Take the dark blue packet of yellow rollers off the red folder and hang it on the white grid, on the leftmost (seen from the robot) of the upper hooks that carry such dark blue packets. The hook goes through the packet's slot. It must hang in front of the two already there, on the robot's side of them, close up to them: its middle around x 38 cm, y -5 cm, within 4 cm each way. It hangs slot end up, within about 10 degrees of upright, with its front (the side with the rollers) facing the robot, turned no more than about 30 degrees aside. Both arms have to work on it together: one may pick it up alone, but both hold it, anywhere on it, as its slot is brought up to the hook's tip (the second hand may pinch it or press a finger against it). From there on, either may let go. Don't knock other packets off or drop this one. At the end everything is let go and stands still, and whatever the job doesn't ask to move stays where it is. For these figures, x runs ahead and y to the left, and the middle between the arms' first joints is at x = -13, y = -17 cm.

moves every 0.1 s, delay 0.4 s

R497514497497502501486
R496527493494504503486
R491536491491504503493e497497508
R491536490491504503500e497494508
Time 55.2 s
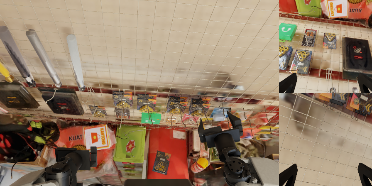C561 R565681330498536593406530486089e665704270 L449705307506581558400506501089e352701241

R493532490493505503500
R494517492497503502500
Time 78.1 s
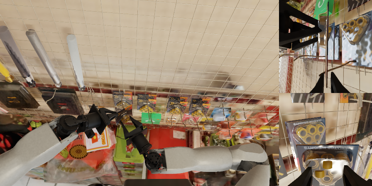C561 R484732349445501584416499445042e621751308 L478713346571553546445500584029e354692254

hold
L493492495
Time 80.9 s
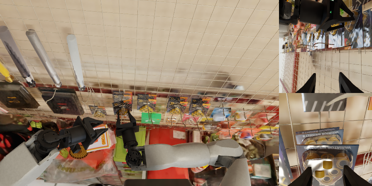C561 R482736360477501597403500477043e600759315 L469699328570553547445500583033e352711239

hold
hold
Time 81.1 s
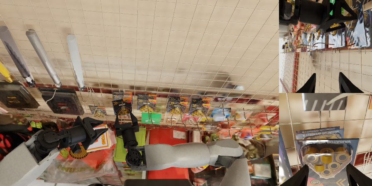C561 R482735360477501597403499477057e600759315 L469699328570553547445500583033e352711239

hold
hold
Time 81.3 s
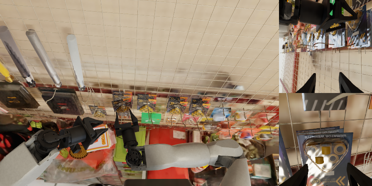C561 R482735360477501597403499477057e600759315 L469699328570553547445500583033e352711239

R502499490
R504498481
R506496474500497500500
R507495474500496500500
R508495484e508508491
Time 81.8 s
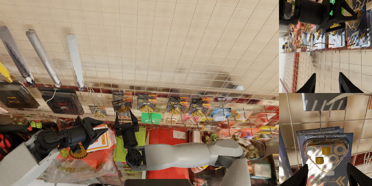C561 R482735359477501597403499477057e600759314 L469699328570553547445500583033e352711239

R509494489500496499500e512506490
R508495488500494500500
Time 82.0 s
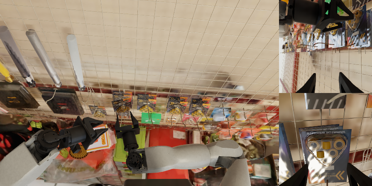C561 R482734354475501597403499475057e601760314 L469699328570553547445500583033e352711239

R510494488500495500500
R509494492500496499500
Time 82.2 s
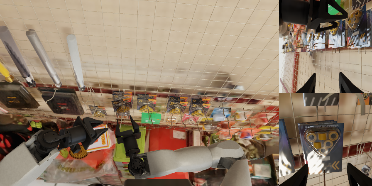C561 R484733350473501596404499473057e602761312 L469699328570553547445500583033e352711239

R506494493500496499500
R506495494500497500500
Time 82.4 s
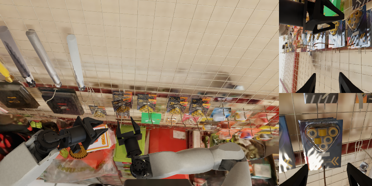C561 R484732347468501595405499468057e604762311 L469699328570553547445500583033e352711239

R505495495501498500500
R504495495501497500500
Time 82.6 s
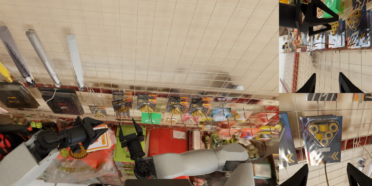C561 R486731345466501594406499466057e607761310 L469699328570553547445500583033e352711239

R505494495501497500500
R505495496
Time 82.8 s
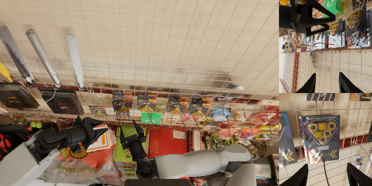C561 R487730344464501593407499464057e609760309 L469699328570553547445500583033e352711239

R503497499
R501498500
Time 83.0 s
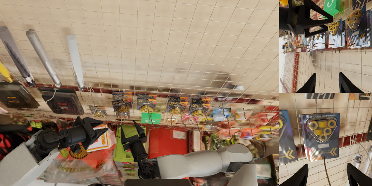C561 R487730343462501593407499462057e611760309 L469699328570553547445500583033e352711239

hold
R501498500
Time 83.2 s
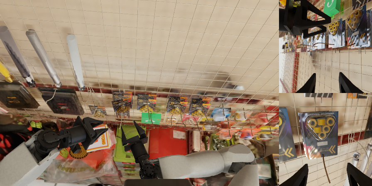C561 R488729342461500592408499461057e612759308 L469699328570553547445500583033e352711239

R501498500
hold
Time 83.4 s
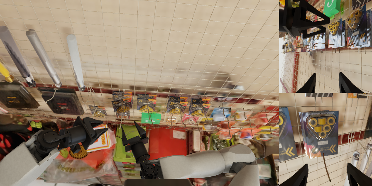C561 R488729342461500592408499461057e612759308 L469699328570553547445500583034e352711239

hold
hold
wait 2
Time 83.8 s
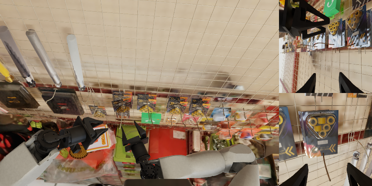C561 R488729341461500592408499461057e612759309 L469699328570553547445500583034e352711239

hold
hold
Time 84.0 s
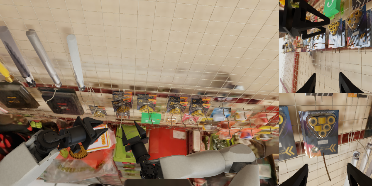C561 R488729342461500592408499461057e612759309 L469699328570553547445500583034e352711239

hold
hold
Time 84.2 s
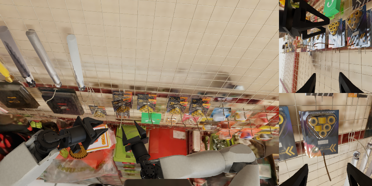C561 R488729342461500592408500461057e612759309 L469699328570553547445500583034e352711239

hold
hold
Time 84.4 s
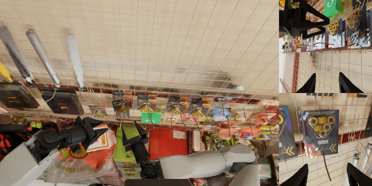C561 R488729342461500592408500461057e612759309 L469699328570553547445500583034e352711239

hold
hold
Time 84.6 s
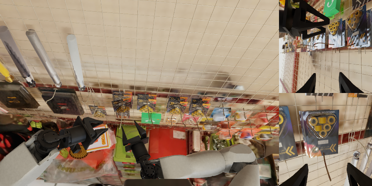C561 R488729342461500592408500461057e612759309 L469699328570553547445500583034e352711239

hold
hold
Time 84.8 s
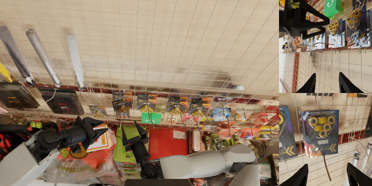C561 R488729342461500592408500461057e612759309 L469699328570553547445500583034e352711239

done
